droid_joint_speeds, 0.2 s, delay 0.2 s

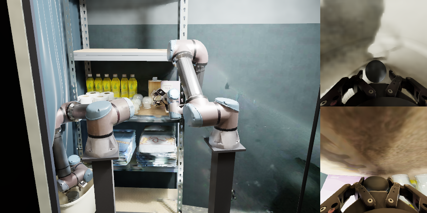R joints 97 -42 119 -229 -87 -1, 663 -74 24, 87 16 -47, -18 98 0, 77. L joints -42 -191 -93 30 84 198, 448 566 -524, 25 14 -96, 50 -87 0, 87. Camera -1136 181 546, 95 -13 -28, -14 -99 0

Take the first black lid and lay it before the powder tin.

[0.02, 0.00, -0.02, 0.02, -0.05, 0.03, 0.00, -0.02, 0.01, 0.02, -0.05, 0.03, -0.01, 0.46]
